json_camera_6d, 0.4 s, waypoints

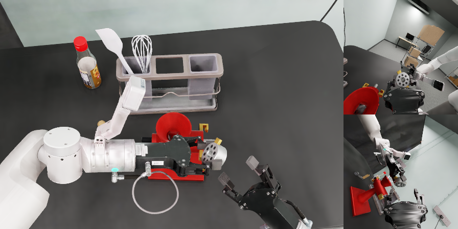R 122 105 679, -66 -75 1, 54 -48 -69, 70. L 68 72 677, 99 0 13, 11 54 -84, 46. Camera 841, 0 -49 -87
{"right": {"position": [0.122, 0.105, 0.679], "rotation": [-0.526, 0.451, -0.721, 0.540, -0.478, -0.693], "gripper": 0.070}, "left": {"position": [0.068, 0.072, 0.677], "rotation": [0.075, -0.843, -0.532, 0.111, 0.537, -0.836], "gripper": 0.046}}

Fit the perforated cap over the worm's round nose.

{"right": {"position": [0.121, 0.104, 0.678], "rotation": [-0.525, 0.450, -0.723, 0.543, -0.477, -0.691], "gripper": 0.070}, "left": {"position": [0.073, 0.060, 0.673], "rotation": [0.018, -0.858, -0.514, 0.087, 0.514, -0.854], "gripper": 0.001}}
